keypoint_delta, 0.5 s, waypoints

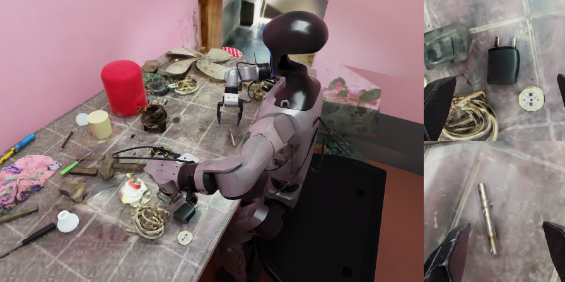R 64 701 823, -7 83 -56, -100 -3 8, 60. L -82 666 477, 21 94 27, 79 0 -61, 81. Camera 769, 0 69 72, 100 0 0

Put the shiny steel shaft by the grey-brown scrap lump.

R500506487536505532528512499 L500500500503500497496500503
